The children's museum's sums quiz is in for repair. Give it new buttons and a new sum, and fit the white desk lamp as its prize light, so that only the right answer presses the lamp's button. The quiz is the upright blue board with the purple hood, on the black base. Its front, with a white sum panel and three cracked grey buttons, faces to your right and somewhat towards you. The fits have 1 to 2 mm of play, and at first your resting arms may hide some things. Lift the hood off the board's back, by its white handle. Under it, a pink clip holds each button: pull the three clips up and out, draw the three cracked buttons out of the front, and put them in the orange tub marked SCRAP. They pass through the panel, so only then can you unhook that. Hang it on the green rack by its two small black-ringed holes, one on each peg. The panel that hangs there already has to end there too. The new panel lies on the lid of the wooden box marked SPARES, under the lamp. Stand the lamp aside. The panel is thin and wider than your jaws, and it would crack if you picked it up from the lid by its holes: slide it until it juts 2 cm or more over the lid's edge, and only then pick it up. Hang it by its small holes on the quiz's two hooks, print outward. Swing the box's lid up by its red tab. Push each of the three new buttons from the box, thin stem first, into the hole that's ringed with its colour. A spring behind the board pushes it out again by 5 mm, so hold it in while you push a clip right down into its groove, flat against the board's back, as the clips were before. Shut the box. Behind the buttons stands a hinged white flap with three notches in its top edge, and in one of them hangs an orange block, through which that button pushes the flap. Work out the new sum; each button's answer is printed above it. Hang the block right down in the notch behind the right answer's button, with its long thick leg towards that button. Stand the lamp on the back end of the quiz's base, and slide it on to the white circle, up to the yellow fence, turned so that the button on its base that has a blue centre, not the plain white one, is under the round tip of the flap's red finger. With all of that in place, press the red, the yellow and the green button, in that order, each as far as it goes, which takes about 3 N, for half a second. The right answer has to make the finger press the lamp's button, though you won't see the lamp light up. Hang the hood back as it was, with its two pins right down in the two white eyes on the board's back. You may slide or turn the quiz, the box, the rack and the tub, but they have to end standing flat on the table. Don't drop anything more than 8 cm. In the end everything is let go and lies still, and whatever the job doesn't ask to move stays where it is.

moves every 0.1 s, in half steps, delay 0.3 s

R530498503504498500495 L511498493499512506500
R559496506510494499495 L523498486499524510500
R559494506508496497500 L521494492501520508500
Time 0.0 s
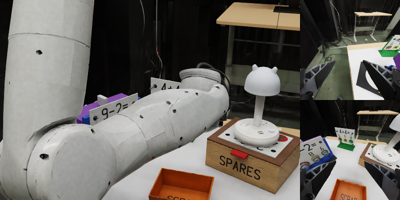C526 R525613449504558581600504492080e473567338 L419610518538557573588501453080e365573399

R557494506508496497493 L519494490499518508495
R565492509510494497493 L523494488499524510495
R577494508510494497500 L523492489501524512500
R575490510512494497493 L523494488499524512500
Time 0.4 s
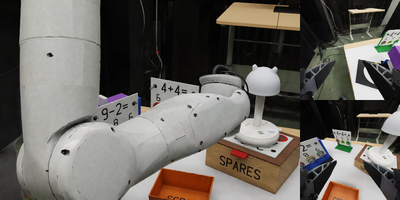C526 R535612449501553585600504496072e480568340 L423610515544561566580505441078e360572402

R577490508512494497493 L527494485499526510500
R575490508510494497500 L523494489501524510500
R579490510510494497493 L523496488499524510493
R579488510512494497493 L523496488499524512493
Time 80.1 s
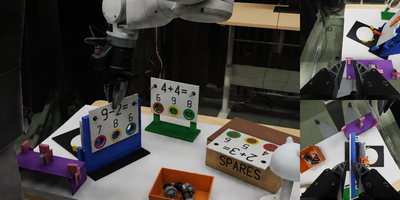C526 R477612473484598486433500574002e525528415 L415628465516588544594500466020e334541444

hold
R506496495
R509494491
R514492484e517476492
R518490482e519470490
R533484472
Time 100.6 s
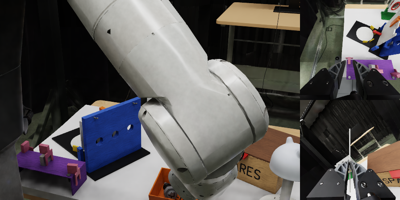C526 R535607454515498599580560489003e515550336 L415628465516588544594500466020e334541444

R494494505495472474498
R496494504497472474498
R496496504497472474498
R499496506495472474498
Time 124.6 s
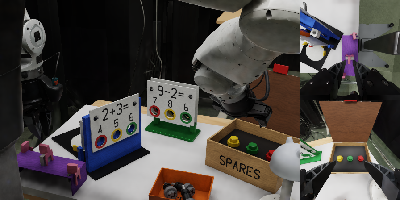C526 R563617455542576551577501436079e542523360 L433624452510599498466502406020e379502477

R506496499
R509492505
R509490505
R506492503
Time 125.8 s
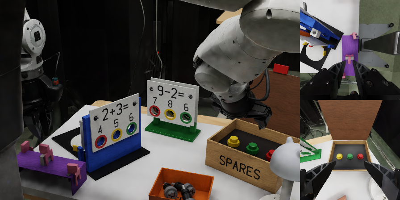C526 R563617455540577549577501436079e542522360 L433624452510599498466502406020e379503477

hold
R506502501491488495500 L494498503502486496500
R508506501483476492500 L489496507503472492500
R508508503479472492496 L484496504501466492500
R511508505479472492500 L484496504501466492500
R511506507479470492495 L484496504501466490500
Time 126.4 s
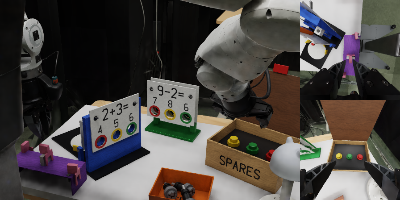C526 R563618455539579548582494443079e542522360 L432624454513599501476505403020e375504477

R509506507479470492500 L484496504501466490500
R509506507479472492500 L484498504503464492500
R509506507479472492500 L484498504503464492500e450530483
R509506507479470492495 L484500502501466492500e450530481
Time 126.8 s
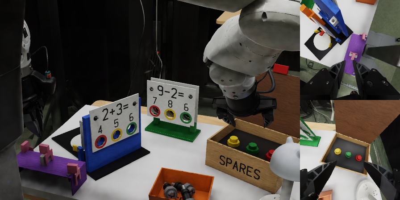C526 R565620455533585542592481465073e542523363 L429623456519598508502507400020e365507475

R509506507479470492495 L486500501501464490500
R509506507479470490495 L486502503501464490500
R509506509479470492500 L482504504501466492500
R507506509479470492500 L483506506503466492500
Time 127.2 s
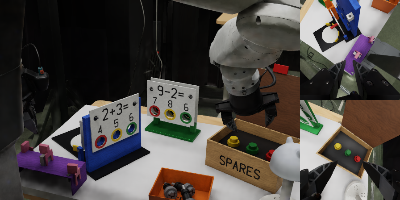C526 R567622455530589534595472490069e542524367 L426622459522596516528510405020e356512472

R509504511479472490500 L484508504501466492500
R507504511479472492495 L484512502501464492500
R509502511479470492495 L485512506503464492500e476532480
R511502511479470490495 L482514504501466492500e476532478
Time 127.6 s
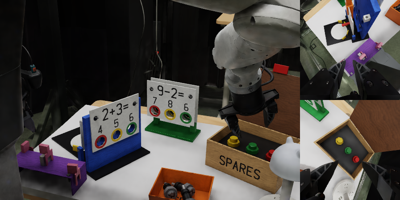C526 R569624455529592525593466517066e542525372 L423623461523594524552509415020e350516469

R509502511479470492500 L482516504501466492500
R507502513479470492500 L483516506503464492500
R512500515481470492500 L483518506503464492500
R508502515481470492494 L481518506501466492500
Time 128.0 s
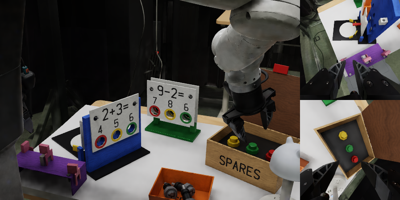C526 R571627455530594514582467546060e542524380 L420626463522591534575506434020e347522466

R509504511479470490494 L481518506501466492500
R507504511479470490495 L481518508503464492500
R507504513479470492500 L483518506503466494500
R507504511479470492500 L490512499502482496500
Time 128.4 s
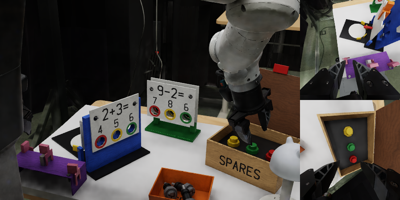C526 R573628455533594507570471565054e541523387 L417628465519589540588503453020e346526464

R507504511479470490500 L498506496e493510491
R507506509477468492495 Le491506493
R507506511477468492495
R505500510487482495500
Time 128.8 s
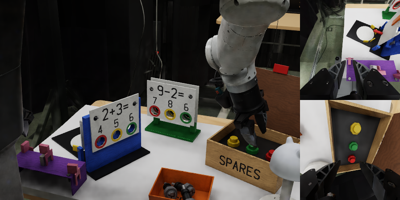C526 R575629456538592499552479583053e539523395 L415630466516588545594500466020e345530462

R501502508489484495500
R506506503483476492500
R502506504485482496500
R503504508487482495495
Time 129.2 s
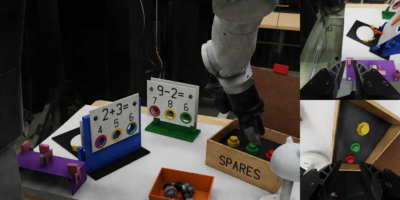C526 R576630457542590495536488593048e536523401 L415631466516588545594500466020e345530462

R509504505483476494495e488512515
R502506502487484495500
R496506498496496498500
R498504496
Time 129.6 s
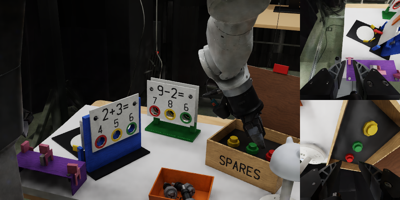C526 R578631458548588492520498598044e535524404 L414631466516588544594500466020e344530461

R500502496
hold
hold
hold
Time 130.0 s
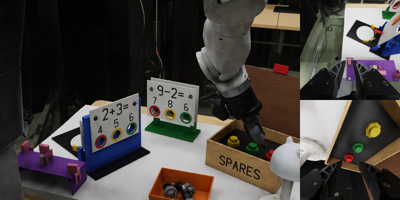C526 R577632458548587491518500598044e533526405 L414631466516588544594500466020e345531461

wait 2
R510524495 L500520502
R521546492 L502542504498500502500
R521556490 L502546500
R517554492 L502540498
R510536497 L500526498
R502522498 L500514498
R498510502500500500460 L502506498500500500480
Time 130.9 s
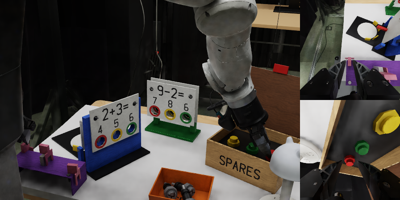C526 R583641456549587491518500598044e530531407 L415639466515589544594501466020e347533462

R496504502500500500460 L502502498500500500480
R496502502500500502467 L502500498500500500492
R496502502500500502467 L502500498500500500492
R496502502500500502467 L502500498500500500492
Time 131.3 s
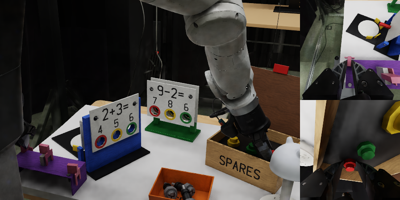C526 R584643456549587491518500598033e527535409 L415640466515589544594501467009e348535461

R496478502 L502482498
R496454502 L500462498
R502424504 L502442502e469476493
R507408505 L502432504e467474491
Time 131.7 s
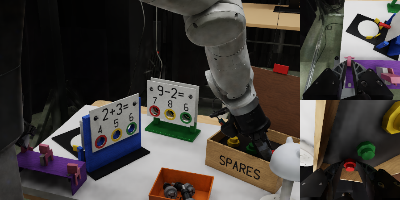C526 R583642456549587490518501598033e529532408 L415640466515589544594501467009e347534461

R498400504504502504490 L515438504500514498492
R490400505509502505490 L525448507500526498492
R466438504514506515490e530466444 L527460509502530498492
R446476500517512524490e522490445 L527472507502532500492
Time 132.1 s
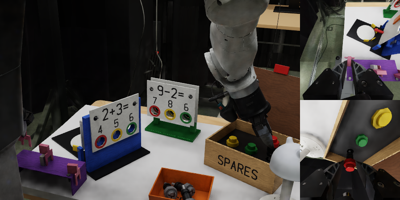C526 R581627455547588490518502598033e536523402 L415628466516589543593501462009e343530461

R455500491510510521490 L519482506502522500492
R452506487510508519490 L519482508502522500492
R437504493515510525490 L523480506500530500492
R451502493510508521490 L519482508500522500492
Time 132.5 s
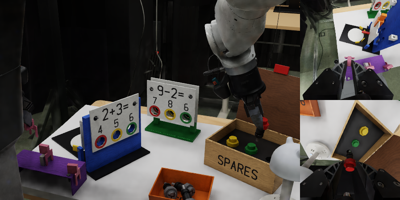C526 R572619456535594496524496597033e541517392 L421622467525589539583501444009e341524461

R455502491510508519490 L517482508500520500492
R437504497515508525490 L525480505500528500492e490488497
R449504493510508519490 L519482508502522500492e491492495
R451504491510508521490 L519482508502522498492
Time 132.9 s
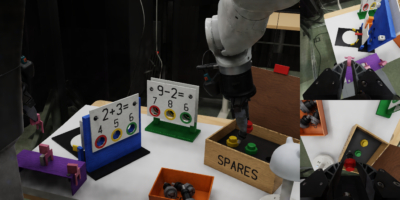C526 R561620455520598503530491595033e543516386 L425619467532589533571500430009e340521462

R437504495515510527490 L523480506500530500492
R453504491512508519490 L517482510502520500492
R451508491510508519490 L519484510502520500492
R435508495513510525490 L523484504500530500492
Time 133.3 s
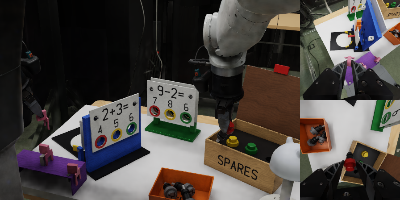C526 R548620455503599512538488592033e544516380 L429616467538589525555500417009e339519462

R449508493510506519490 L519484510502522500492
R451510489510506519490e499512470 L517486510502522500492
R437510495515510527490e499514468 L525486505500530500492
R448516483508508521490 L519486508502522500492
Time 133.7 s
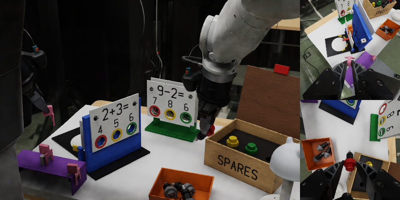C526 R537622454490598519545487589033e544517374 L433613468542589520542501409009e340515464

R450518483508508519490 L519486510502522500492
R435512497515508525490 L523488506500528502492
R447514490508506521490 L519488510502522500492e511494507
R449516489508508521490 L519490508502522500492e511496507
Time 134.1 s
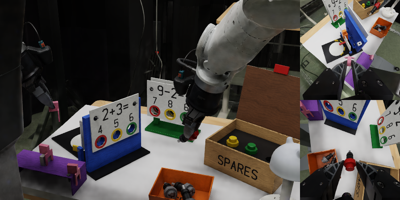C526 R523624454474591531553486584033e544519370 L438610468545589510521500402009e342513465

R437516495515510525490 L521490506500528500492
R447516490510506519490 L521488508500522500492
R446518488508506519490 L519490510502522500492
R437518497513510525490 L523492506502528500492
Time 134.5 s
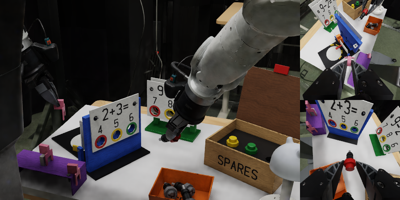C526 R513626453463584541559488580033e543520368 L442609469546589502504500400009e345511467

R443520490508508521490 L519492508502522500492
R445520490508508521490 L519492508502522502492
R435518495515508527490 L521492506500528502492
R443522490510506521490e488536497 L519492508500524500492
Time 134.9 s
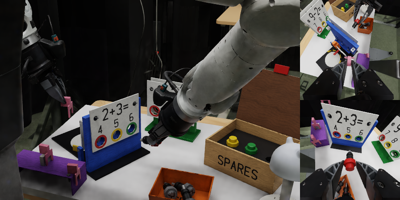C526 R502629452454575548565491576033e542524367 L446607470546589495487501401009e350508470

R443524490508508521490e485540496 L519494510502522500492
R433522491513510525490 L523494508502528500492e531496511
R440524486508506521490 L519494508502524500492e525498509
R442516506504504516490 L523492508500524500492
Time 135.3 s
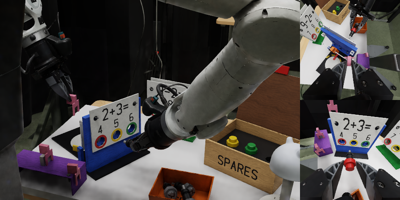C526 R491631452446561558570494571033e540530367 L450606470543589486469500405009e356505473

R441510528505506512490 L526492503500532500492
R452502525505502510490 L519494510502520500492
R479500510 L517496510502522500492
R499500506 L523496506500532500492
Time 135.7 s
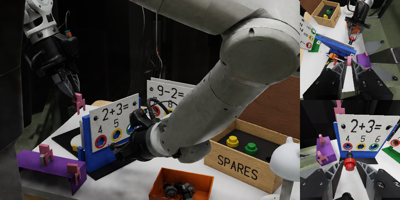C526 R480635453443552563574499567033e537536369 L454605470540589477450500414009e363504475

R500498504 L529506509502536502492
R500496504 L527520511502534502492
R500498504 L517516506500520500492
R500498504 L504520502
